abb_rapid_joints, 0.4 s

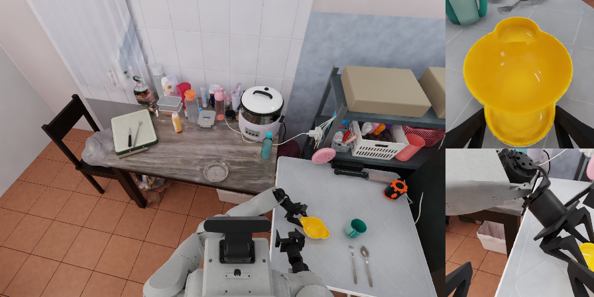R joints 52 -3 -10 143 -7 -20 7, 323 -263 155, 95 6 -31, 6 -100 0, 89. L joints 43 -8 -68 -55 8 4 69, 417 -390 52, -52 -68 -52, -80 60 0, 62. Camera -96 19 1324, 63 3 -77, 1 -100 -3
T_ROB_R: MoveAbsJ [52.0,-3.0,-10.2,143.2,-7.4,-19.7,7.3], vmax, fine, tool0;
T_ROB_R: g_MoveTo 89.4;
T_ROB_L: MoveAbsJ [43.1,-8.0,-68.2,-55.3,7.7,4.3,68.8], vmax, fine, tool0;
T_ROB_L: g_MoveTo 62.3;

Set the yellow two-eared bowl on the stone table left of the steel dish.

T_ROB_L: MoveAbsJ [43.2,-8.0,-68.1,-55.5,7.7,4.5,68.7], vmax, fine, tool0;
T_ROB_L: g_MoveTo 55.2;
